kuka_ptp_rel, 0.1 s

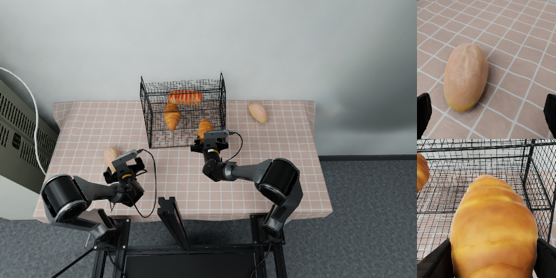R joints 55 96 -42 81 -44 -46, 336 -70 134, 87 8 -49, 9 -100 -2, 63. L joints -52 84 -14 -94 -57 27, 247 274 89, 76 39 -53, 45 -89 -1, 99. Camera -172 -42 1003, 50 -3 -87, -3 -100 2

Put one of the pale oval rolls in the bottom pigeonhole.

R: PTP_REL {A1 0.05, A2 0.45, A3 -0.36, A4 -0.28, A5 -0.01, A6 0.11}
R: GRIP(22.3)
L: PTP_REL {A1 0.18, A2 -0.02, A3 0.43, A4 0.14, A5 0.03, A6 -0.48}
L: GRIP(99.6)
